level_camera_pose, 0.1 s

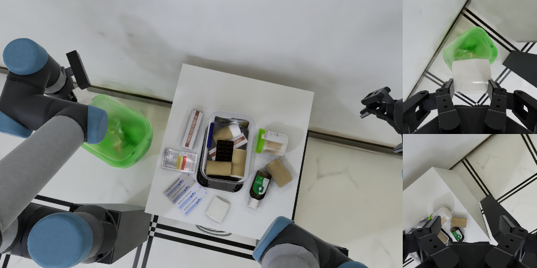R 360 697 143, -2 100 -2, 65 0 -76, 85. L -355 955 291, 0 100 0, 39 0 -92, 49. Camera 1003, 0 98 19, 100 0 0
R590674286498600498565500424085 L411739323500600500539500408049

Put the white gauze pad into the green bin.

L410739322500600500540500409048
